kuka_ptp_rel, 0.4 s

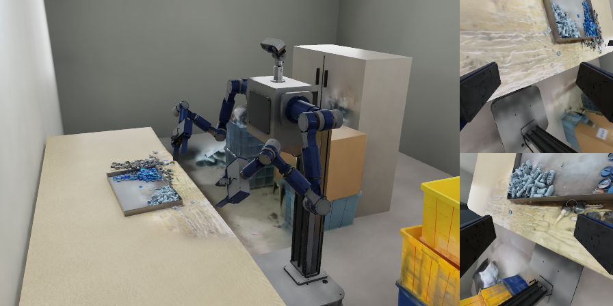R joints -87 64 114 -118 78 104 6, 457 -261 136, 30 69 -65, 28 -72 -63, 86. L joints -91 -70 100 -141 -51 94 -32, 432 243 137, 33 -64 -69, -27 -77 59, 86. Torso joints 670. Base. Head 0 36. Camera 953 1636 857, -35 -87 -34, -93 38 0

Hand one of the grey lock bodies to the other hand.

SET_base({forward 19.6, left -1.3, turn_left 0.00})
